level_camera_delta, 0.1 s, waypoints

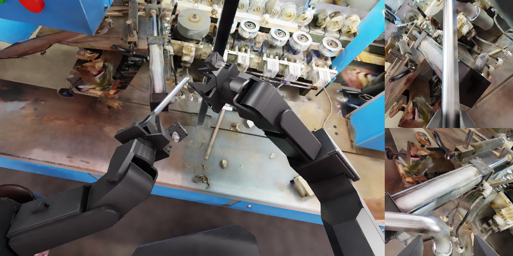R 51 403 339, -68 39 62, 55 -28 79, 39. L -51 427 235, 14 31 94, 63 70 -33, 14. Camera 766, 8 89 44, 100 -9 0

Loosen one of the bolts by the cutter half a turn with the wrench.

R511502487498501499501 L498498502502499498486
